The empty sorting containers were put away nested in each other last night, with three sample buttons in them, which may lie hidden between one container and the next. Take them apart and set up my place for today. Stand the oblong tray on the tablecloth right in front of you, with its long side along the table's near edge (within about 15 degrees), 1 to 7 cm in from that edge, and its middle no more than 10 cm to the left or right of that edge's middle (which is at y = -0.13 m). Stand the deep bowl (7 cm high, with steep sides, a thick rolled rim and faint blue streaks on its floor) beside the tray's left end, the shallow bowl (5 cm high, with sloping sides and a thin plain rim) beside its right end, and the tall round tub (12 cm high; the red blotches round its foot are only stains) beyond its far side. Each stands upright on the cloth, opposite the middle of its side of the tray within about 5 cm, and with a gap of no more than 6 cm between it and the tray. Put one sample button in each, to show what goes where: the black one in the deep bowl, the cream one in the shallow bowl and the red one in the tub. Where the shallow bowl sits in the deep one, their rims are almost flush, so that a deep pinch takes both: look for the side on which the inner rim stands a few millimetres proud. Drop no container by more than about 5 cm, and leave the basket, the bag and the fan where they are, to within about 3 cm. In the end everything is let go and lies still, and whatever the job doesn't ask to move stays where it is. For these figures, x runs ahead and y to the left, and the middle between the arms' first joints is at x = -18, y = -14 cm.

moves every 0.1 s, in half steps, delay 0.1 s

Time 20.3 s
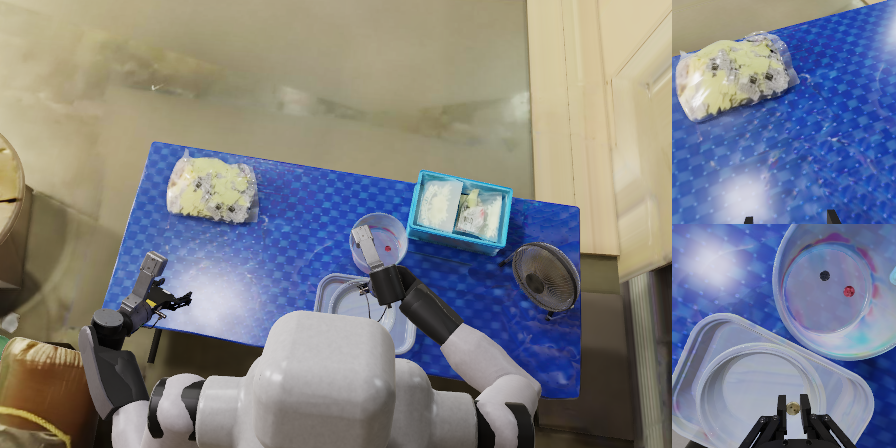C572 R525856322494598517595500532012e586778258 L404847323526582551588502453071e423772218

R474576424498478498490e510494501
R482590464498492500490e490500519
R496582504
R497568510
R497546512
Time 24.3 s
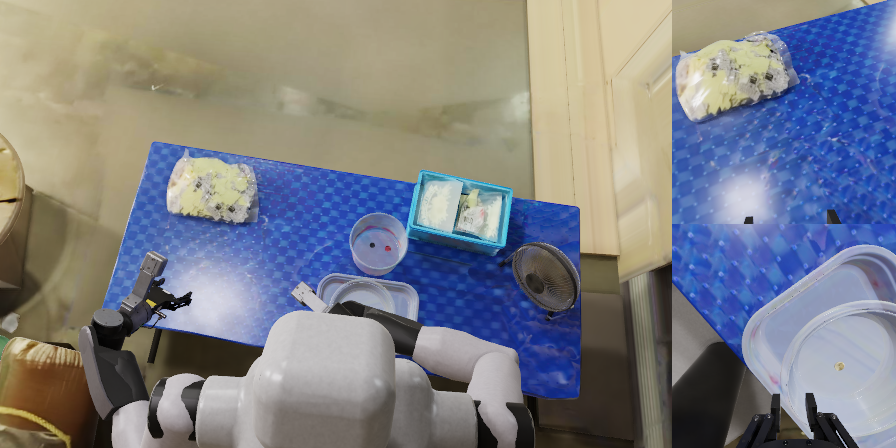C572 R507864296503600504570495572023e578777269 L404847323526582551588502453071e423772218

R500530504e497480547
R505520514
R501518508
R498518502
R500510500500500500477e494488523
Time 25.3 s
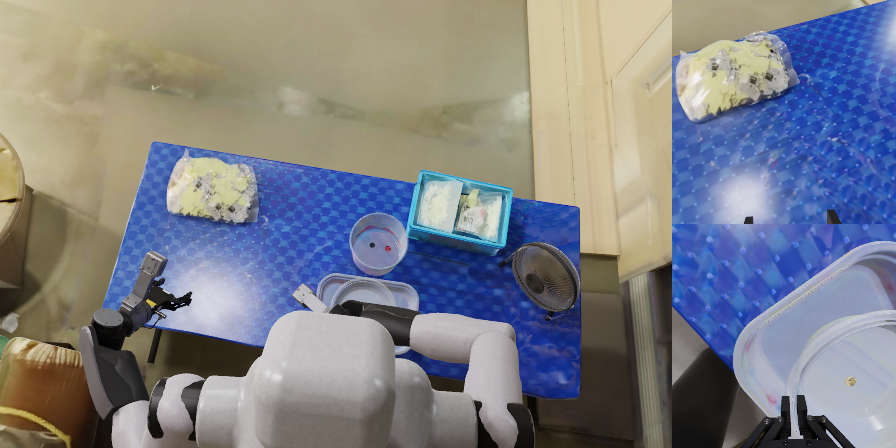C572 R507872297503600504569495572006e576773279 L404847323526582551588502453071e423772218

hold
hold
R500478500
R500460500
R498440502
R498428504e519478524
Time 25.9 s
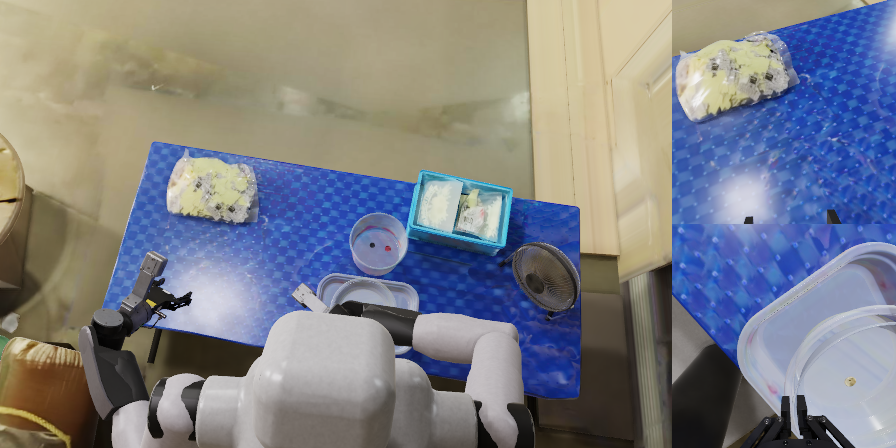C572 R507867296504600504569494572006e578772279 L404847323526582551588502453071e423772218

R504426504e525470532
R515428509
R554452497504500498496
R586474491504500496496e577456502
R619496486505500493496e594446493
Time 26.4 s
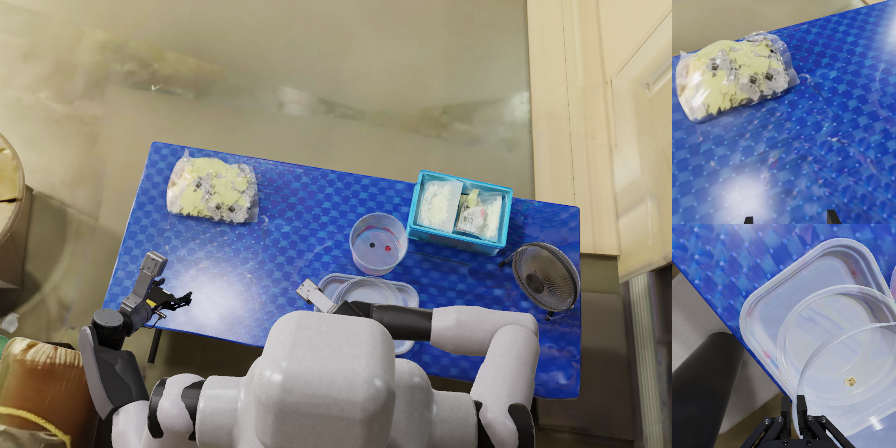C572 R514852295504600505569494572006e588766281 L404847323526582551588502453071e423772218

R629504485507500493496
R637512478505500493496
R634512474503500494496
R636512472501502494496
R634510474503502494496
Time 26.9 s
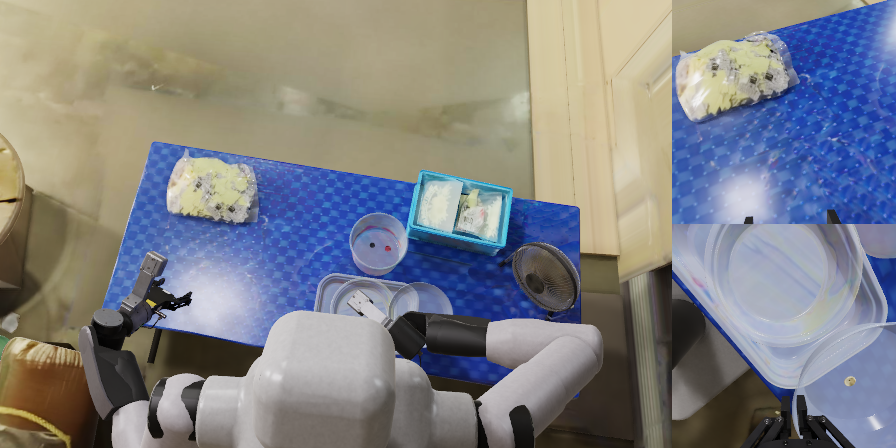C572 R545853291508599510568487572006e609753273 L404847323526582551588502453071e423772218

R621536480503502494496
R602562480501502494496
R569578485
R541586486
R513570491e481536494
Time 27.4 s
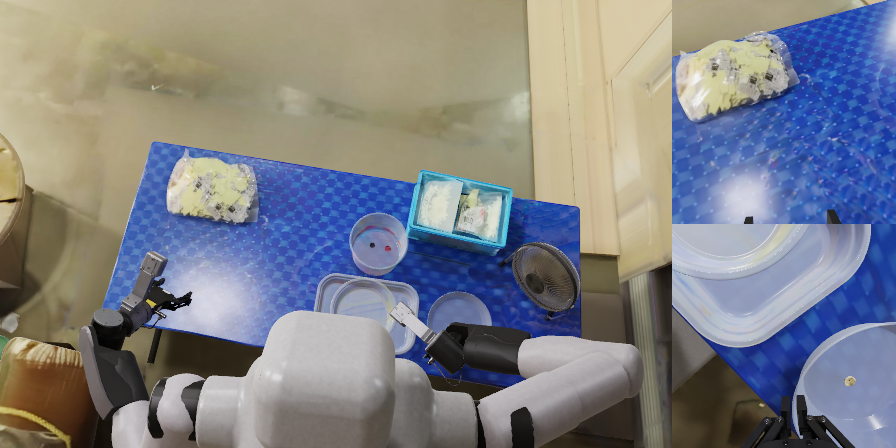C572 R568866288512599513569483571006e618746265 L404847323526582551588502453071e423772218

R505550491e483532492
R499534492
R500528498
R500516500502500500522
R500508498502500500522
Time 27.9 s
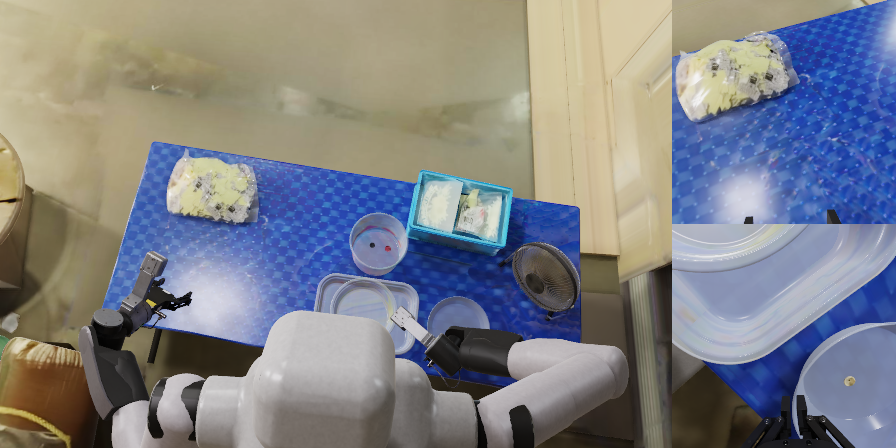C572 R569876287512598512569483571007e615752265 L404847323526582551588502453071e423772218

R500504496500500500517
hold
hold
hold
R498480496
R493460495
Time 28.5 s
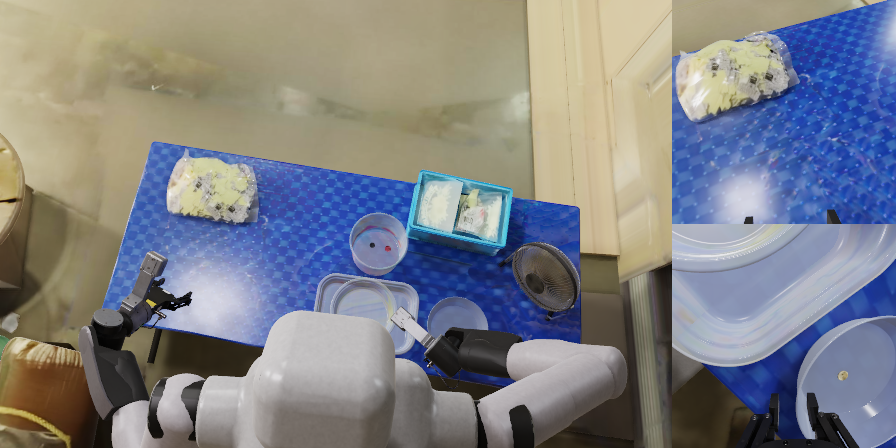C572 R569876287512598513569482571026e615752265 L404847323526582551588502453071e423772218

R476442524505508506500
R461436554509516509500
R445444588516524515500
R436456605518530518500
R431462615518532518500
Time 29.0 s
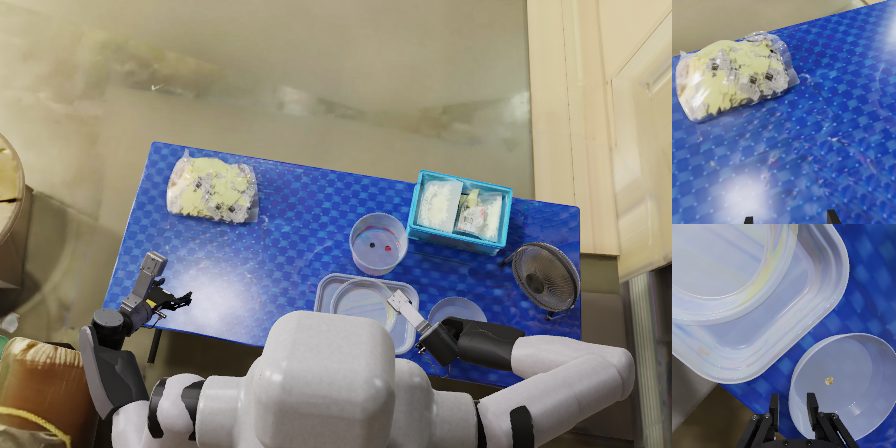C572 R561864297507598517579484560026e616750265 L404847323526582551588502453071e423772218

R431462617518532518500e471534511
R431462617520532518500e467538509
R432466605518534518500
R430468606516532519500
R431466609516532519500
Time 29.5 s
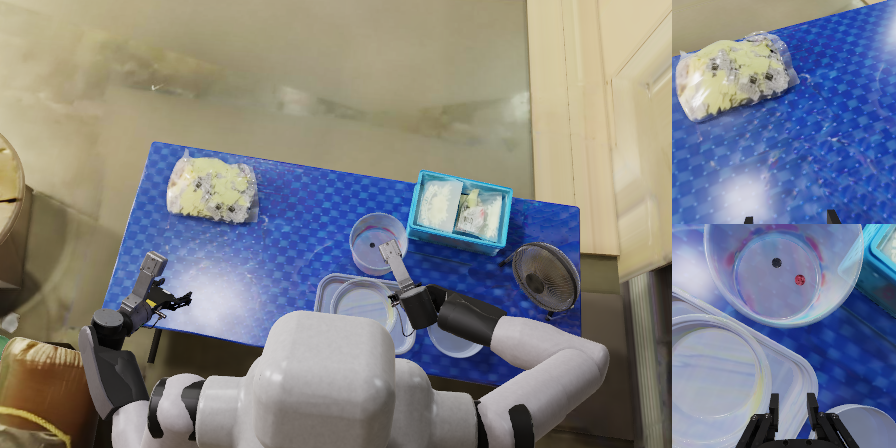C572 R544855324499595531594491532026e609757269 L404847323526582551588502453071e423772218

R438470605516530517500
R443474596516528515500
R464496564509516509500e457530510
R480516538504506504500e468522503
R497520510
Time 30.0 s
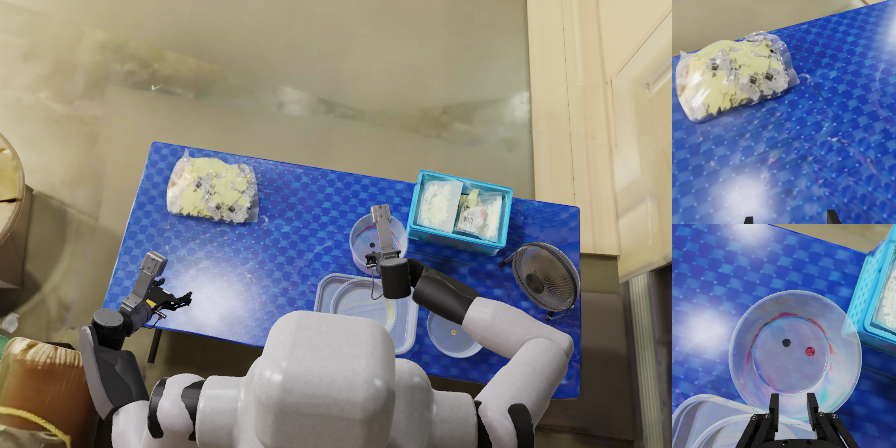C572 R531851346496590543599499511026e598764275 L404847323526582551588502453071e423772218

R498506504
hold
hold
R497522512
R496542522
R497568534
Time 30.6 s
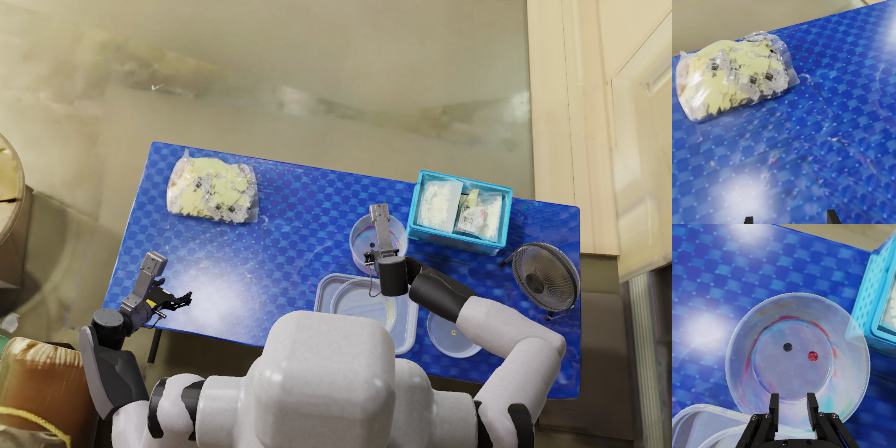C572 R531856348496590542599500511026e594766276 L404847323526582551588502453071e423772218

R496582545
R497592547
R497592549
R498580540
R500566536
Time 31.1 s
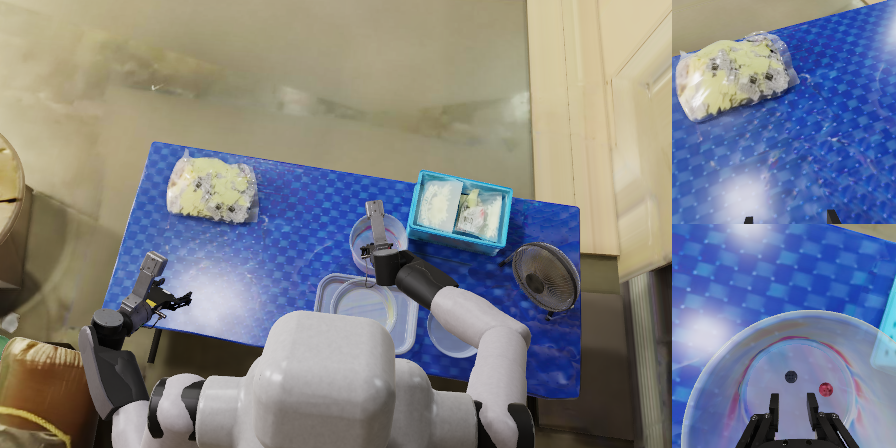C572 R529877358495590542599500511026e578770282 L404847323526582551588502453071e423772218

R499544526
R500526518
R501512510
R503502506
R500498504
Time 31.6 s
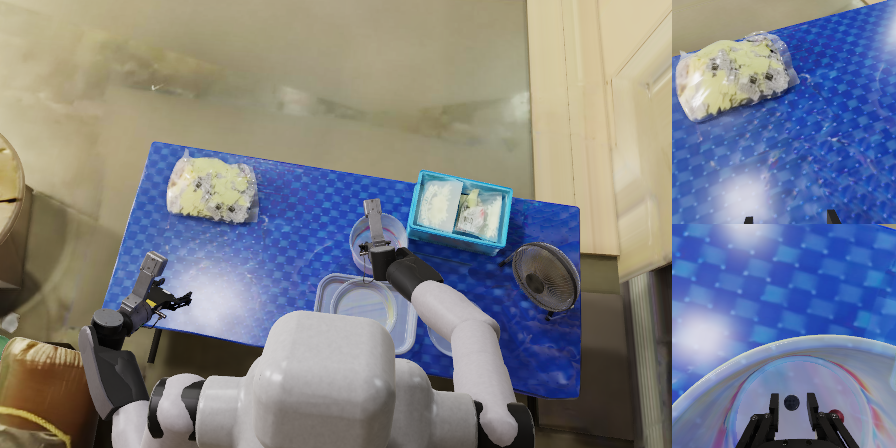C572 R529886362496591542599499510026e566771285 L404847323526582551588502453071e423772218

R500498504
R500498504
R500498504
R500498504
hold
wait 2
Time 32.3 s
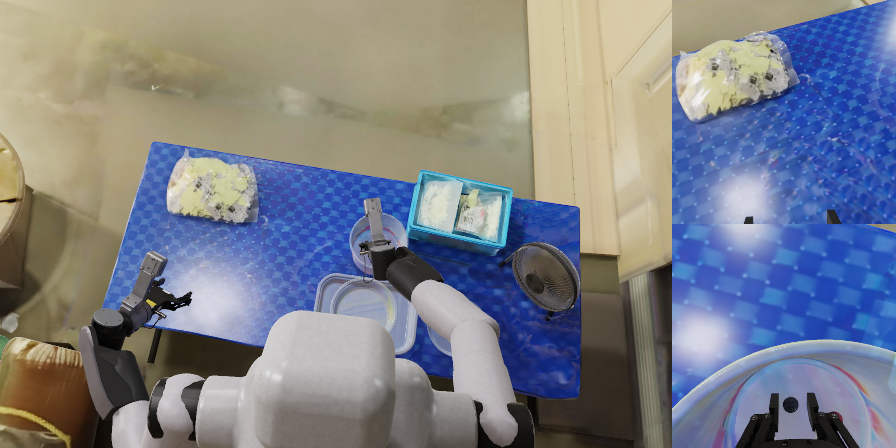C572 R529886363496590543599499510026e565771285 L404847323526582551588502453071e423772218

hold
R500500500
R500502500
R500504500
R500506500
R500506500
R500504498
R500504498
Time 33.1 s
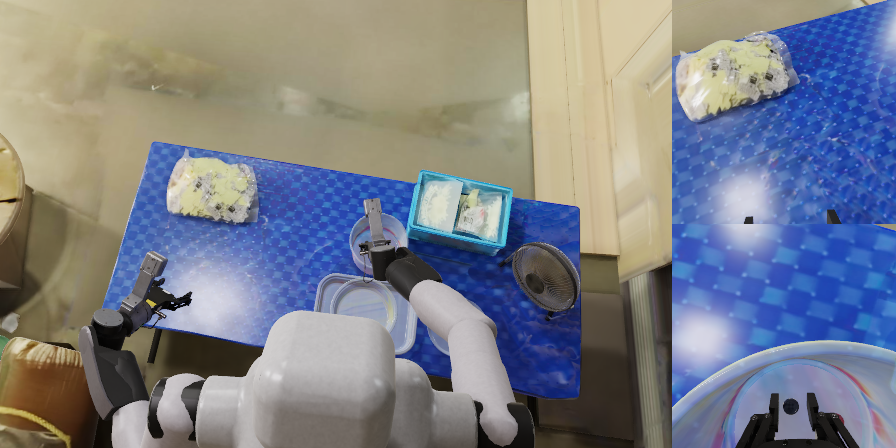C572 R529887363496590543599499510026e564771285 L404847323526582551588502453071e423772218

R500500500
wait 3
R502504498
R502506498
R502506498500500500493
R502506500500500500493
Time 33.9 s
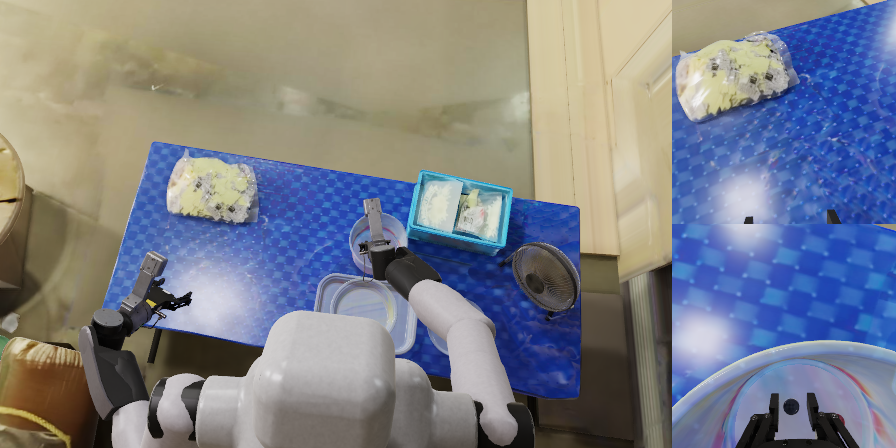C572 R529887363496590543599500510025e563771286 L404847323526582551588502453071e423772218

R502506498500500500483
R502506498500500500487
R503506494500500500493e490502499
R501502494
R499502492e492502499
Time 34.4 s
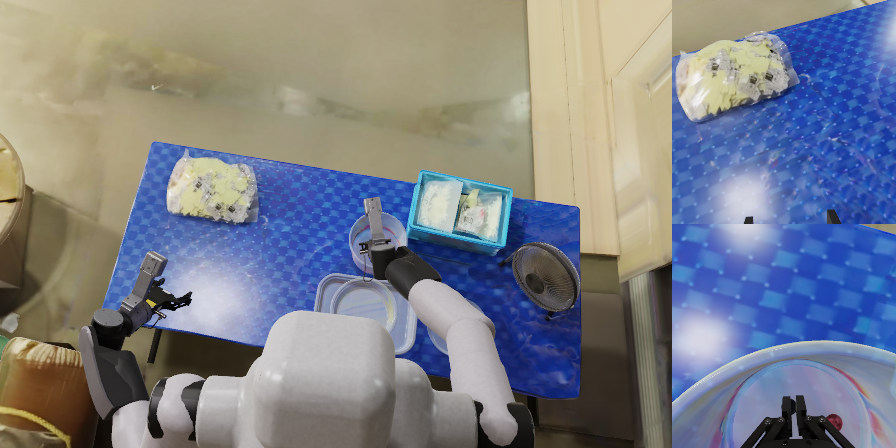C572 R529887364496590543599499511004e563771286 L404847323526582551588502453071e423772218

R499504494e488500499
R499504494e488500501
R500502496e488500501
Re488500501
Re488500501
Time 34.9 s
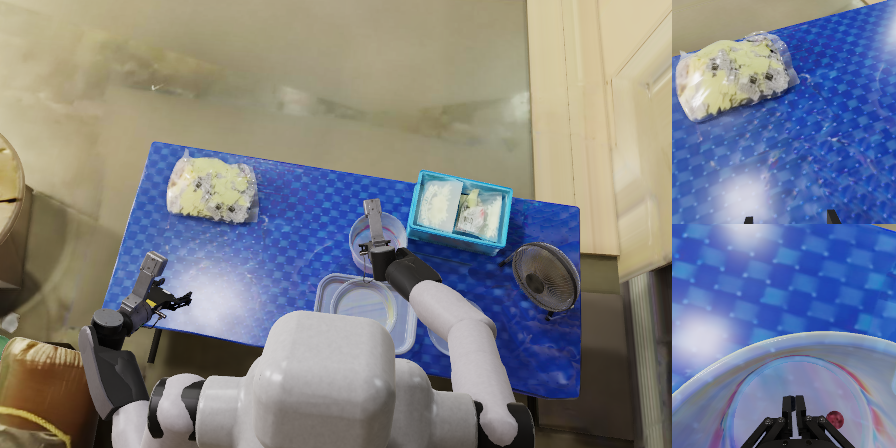C572 R529887363496590543599499511004e564771285 L404847323526582551588502453071e423772218

Re488500501
Re486500501
R501486490498500500511
R502470484498502500511
R502464484498502502518
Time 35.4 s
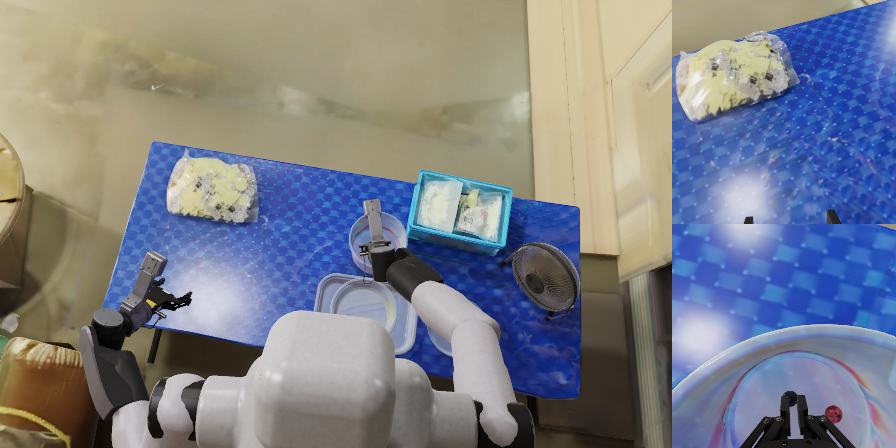C572 R529885361497591542599499510010e567771285 L404847323526582551588502453071e423772218

R500468484498500502512
R499482492500500502508
R498494498
hold
hold
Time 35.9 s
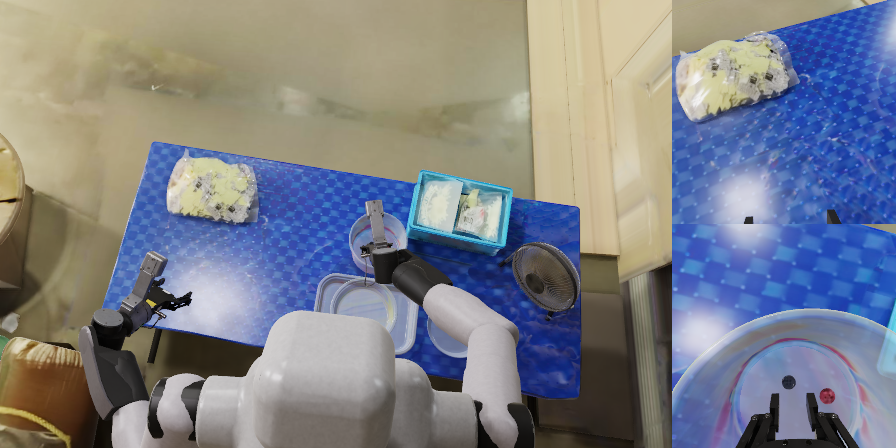C572 R530880359496591542600500510025e574771283 L404847323526582551588502453071e423772218

hold
R497514512
R494528525
R494528525
R496520519
R501510510
R501502506
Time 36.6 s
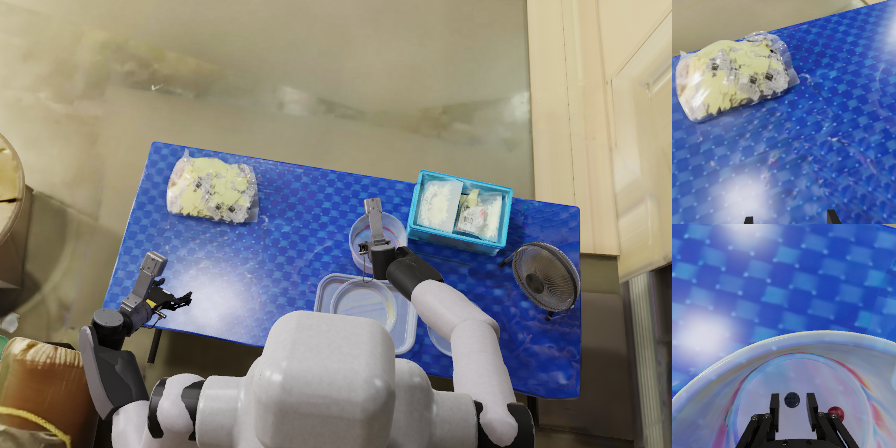C572 R529886362496591542600501509025e565771285 L404847323526582551588502453071e423772218

R500498504
R498498504
R498498504
R498498504
hold
hold
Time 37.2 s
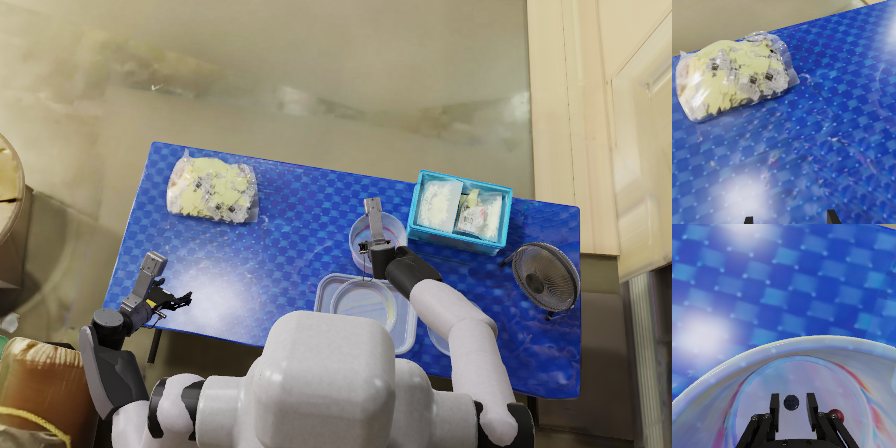C572 R529886363496591542600500510025e564771286 L404847323526582551588502453071e423772218

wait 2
R500502500
hold
R500504500
R500504500
R500506500
R500506500
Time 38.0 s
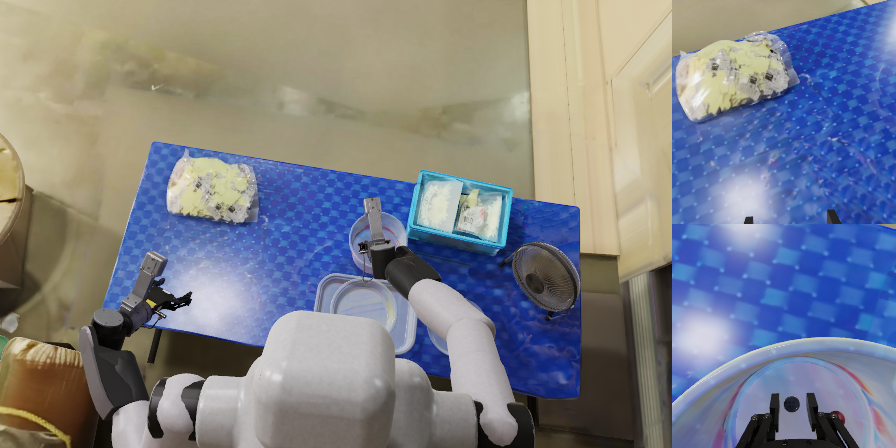C572 R529887363496591542600500510025e563771286 L404847323526582551588502453071e423772218

R500504500
R500500500
hold
hold
hold
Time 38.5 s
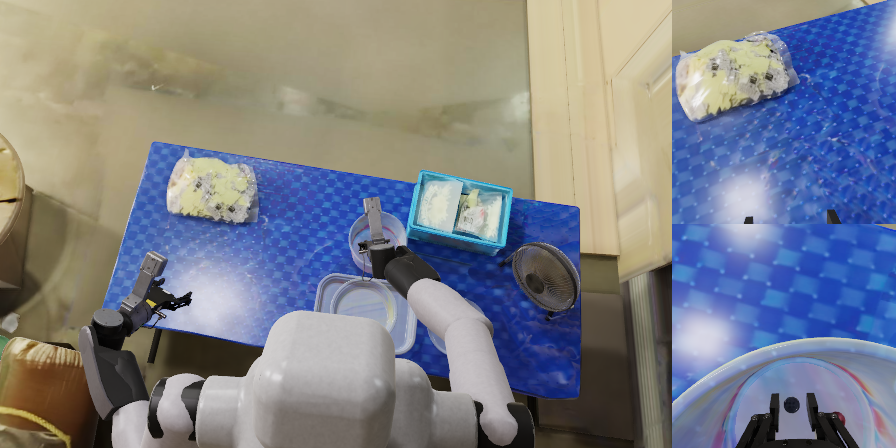C572 R529887363496591542600500510025e562771286 L404847323526582551588502453071e423772218

R500504500
R500504500
R500504500500500500493
R502506498500500500493
R502506498500500500484
R502504496500500500488
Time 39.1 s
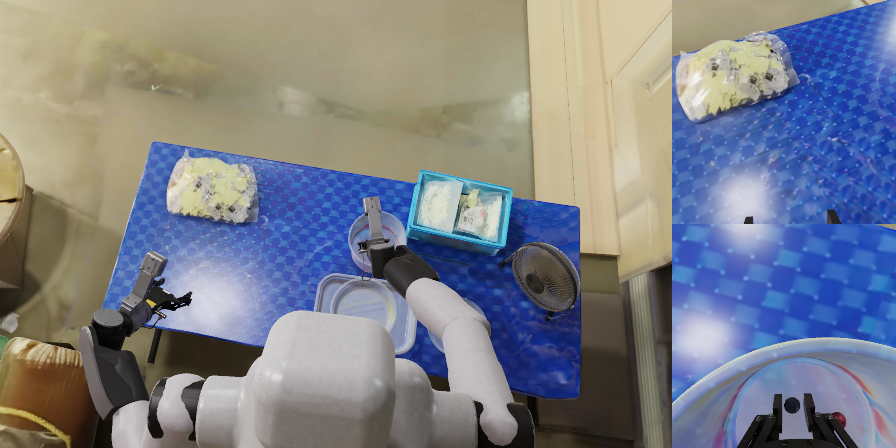C572 R528887364495591542600500510017e561771286 L404847323526582551588502453071e423772218

R504504496500500500493
R503504494
R503504494
R503506494
R503506494
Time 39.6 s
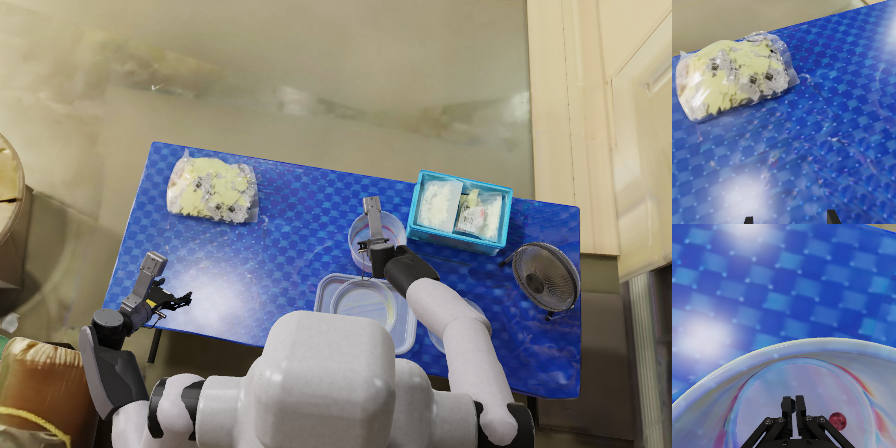C572 R528887364495590542600501510004e562771286 L404847323526582551588502453071e423772218

R503506494
R503506494
R503506494
R503498494498498498506
R501488494496494498506
R502488496494490499510
R498490502494486499507
R498492504494484497510
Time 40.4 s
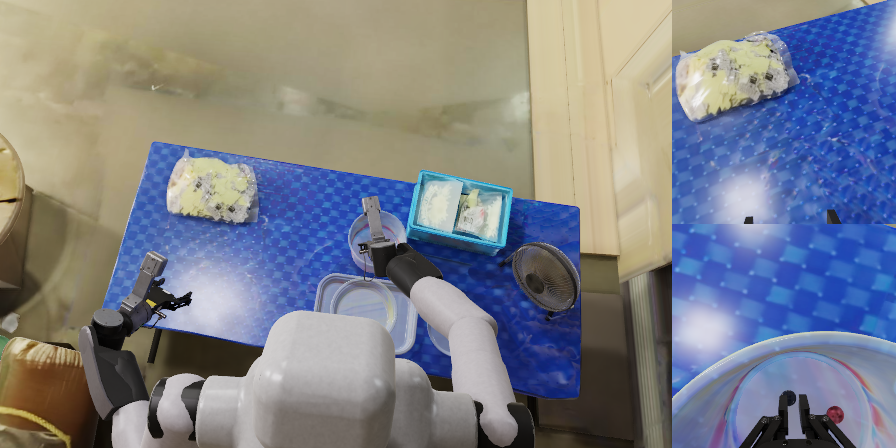C572 R528886363494592539599500515012e564770287 L404847323526582551588502453071e423772218

R498494504494484497506
R498496504496484498509
R498496504496484498506
R500504502496492498500
R500510504
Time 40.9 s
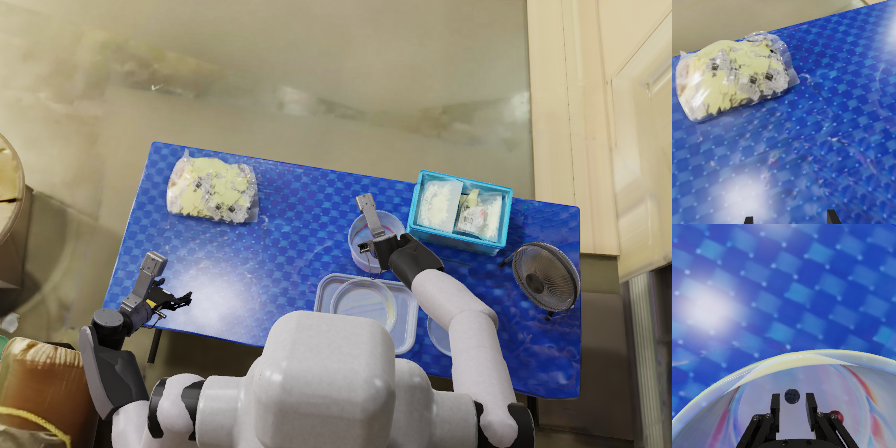C572 R528885363490594533596500528024e564768289 L404847323526582551588502453071e423772218

R498508502
hold
hold
hold
hold
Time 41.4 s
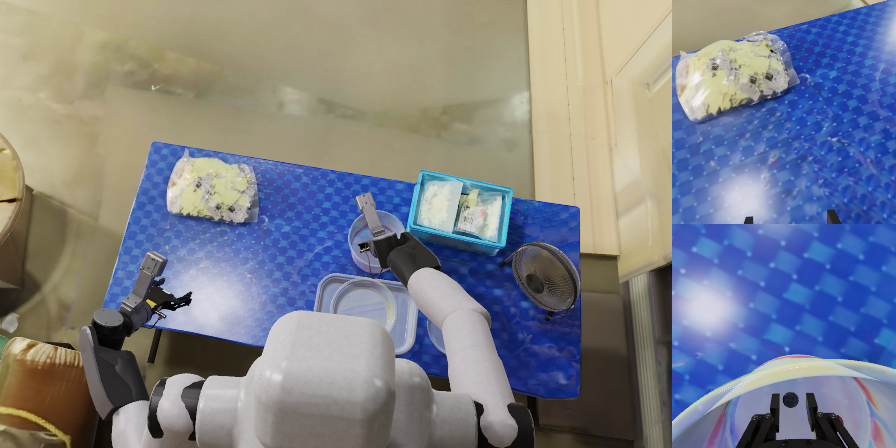C572 R528887363491594533596500529024e560768290 L404847323526582551588502453071e423772218

R496500504
R495500507502498500500
R493498509
R496500504
R498502504
hold
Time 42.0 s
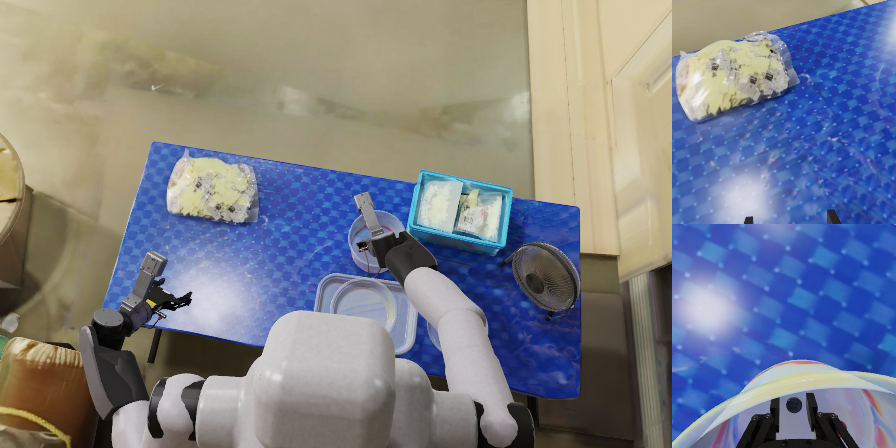C572 R527887364490594533596499529024e558767290 L404847323526582551588502453071e423772218

R500502502
R500504502
R502504500
R500500500
hold
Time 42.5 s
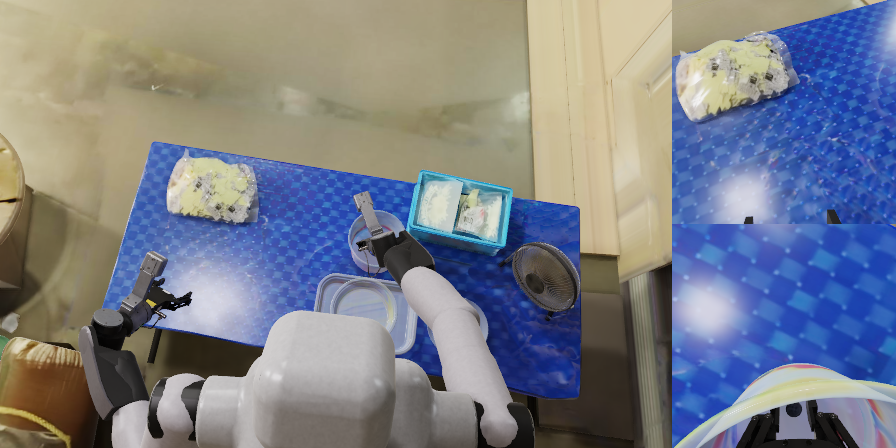C572 R526887365490594534596499530024e555767290 L404847323526582551588502453071e423772218

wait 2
R500502500
R500504500
R500506500500500500494
R502506498500500500494
R502506496500500500485
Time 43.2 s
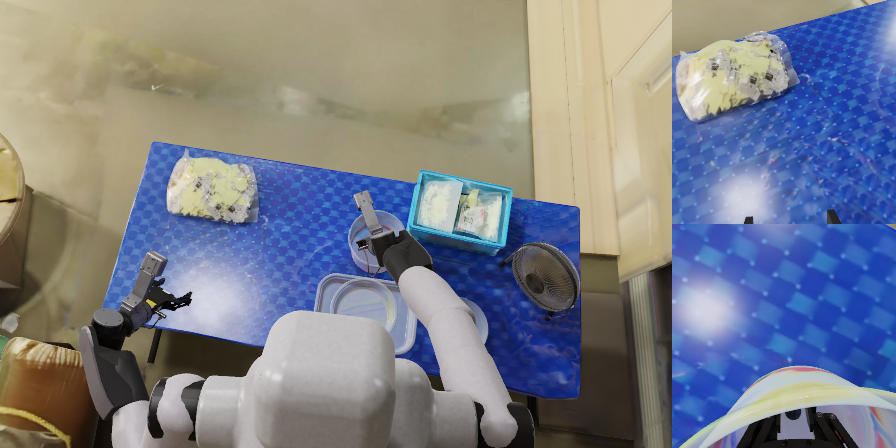C572 R527887365490594534596499529020e553767291 L404847323526582551588502453071e423772218

R497506494500500500488
R497506494500500500494
R497504494498500500494
R497504492498500500494
R497504492
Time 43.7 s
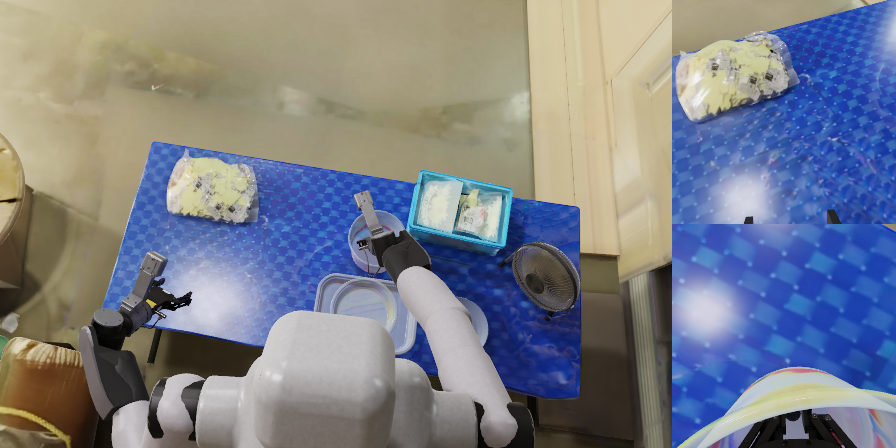C572 R527888366491594534596499529014e552767290 L404847323526582551588502453071e423772218

R497504492
R499504492
R499504494
R499504494
R499504494
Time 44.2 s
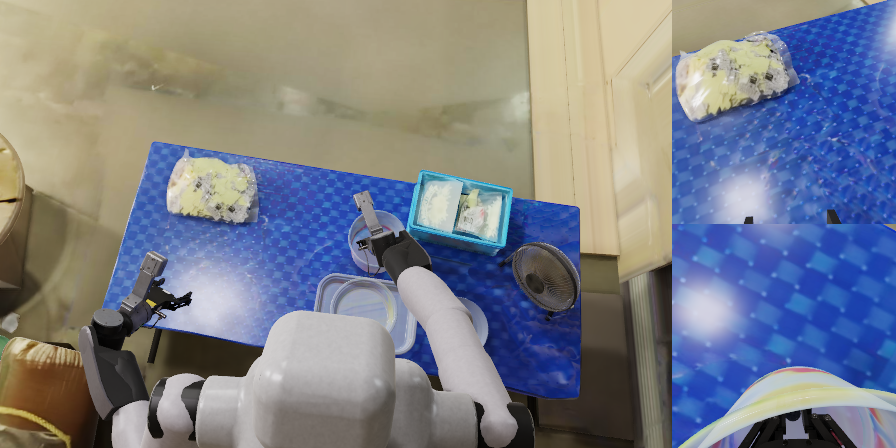C572 R527888365491594534596499529014e553767290 L404847323526582551588502453071e423772218

R499504494
R499504494
R501484488498500502490
R502464480
R512432479
R510412475
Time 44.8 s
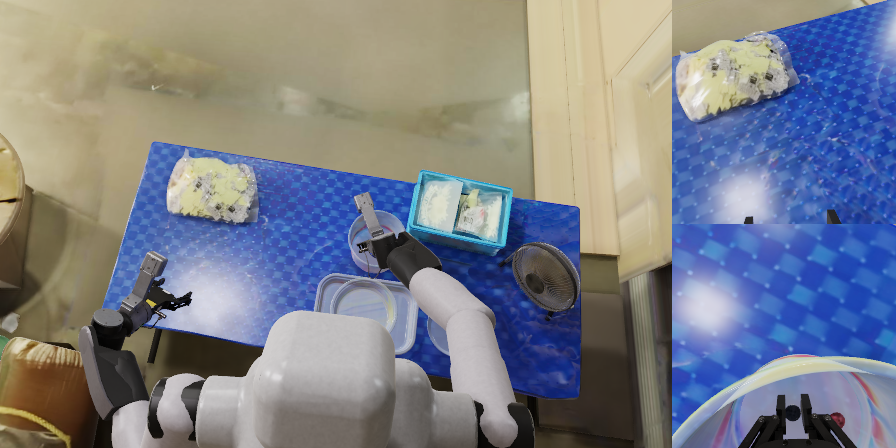C572 R527883362491594533596499529014e565767289 L404847323526582551588502453071e423772218

R507402473
R507402473
R509404473
R509404471e563492464
R502424443496496500490e552502455
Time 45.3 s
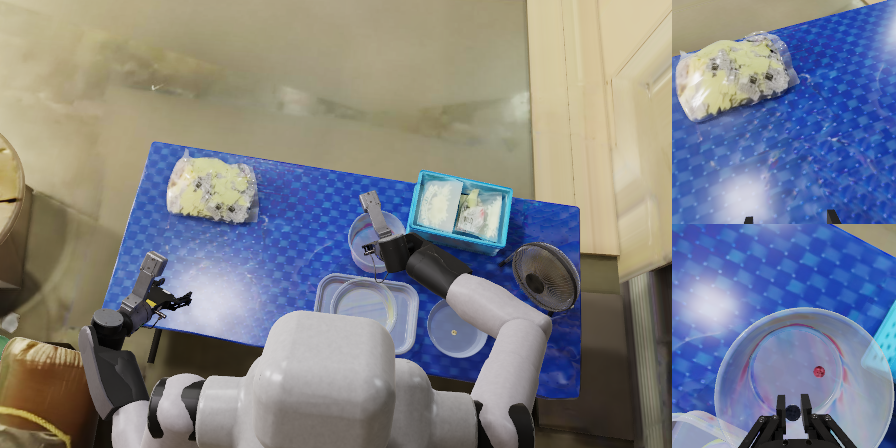C572 R529860354491594533596499529014e589764284 L404847323526582551588502453071e423772218

R492446416492494501490
R485484387490490497490
R479506373487486495490
R476534364485486495490
R477546370485486495490e497528450
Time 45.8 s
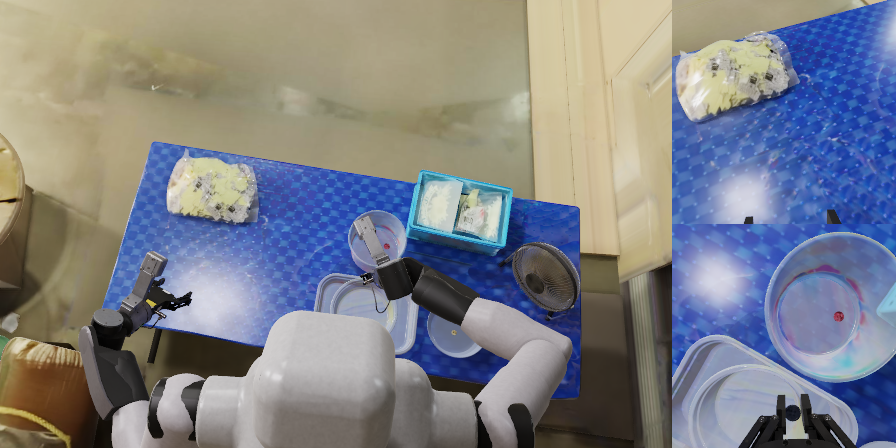C572 R527854330491597524593500537014e597765274 L404847323526582551588502453071e423772218

R481564389487488495490e486532457
R479574410488492497490
R485588455494496499490
R491594493
R497584510
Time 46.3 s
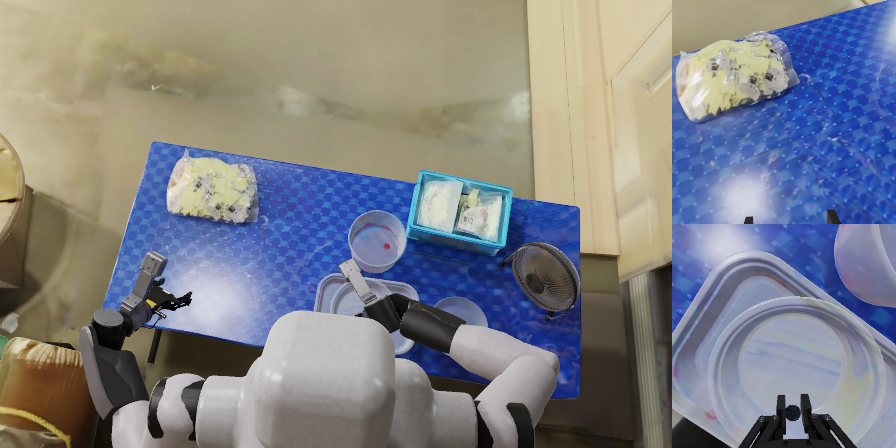C572 R522872309491598515590501544013e593772267 L404847323526582551588502453071e423772218

R497570512
R497546512
R499530512
R499514510502500500514
R501504510502500500513e493506495
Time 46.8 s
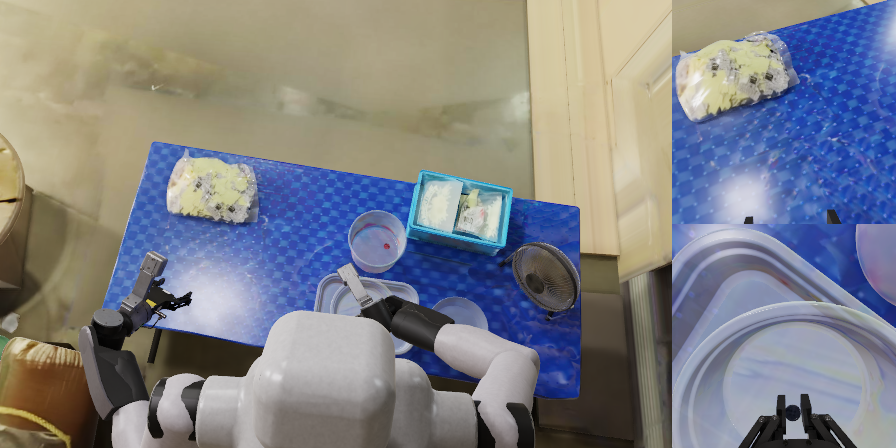C572 R521886310492599514590501544014e585775269 L404847323526582551588502453071e423772218

R501498508502500500510e495504494
hold
hold
R500498504
R500498504
